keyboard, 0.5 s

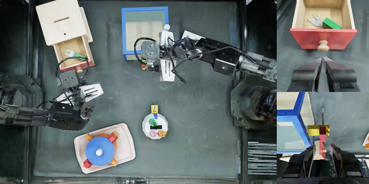R 34 723 136, -62 78 -1, 1 0 -100, 30. L -210 797 85, -20 71 67, 95 -1 30, 0. Camera 870, 0 100 5, 100 0 0

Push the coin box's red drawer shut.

R> x1 L> a5 f5 w17
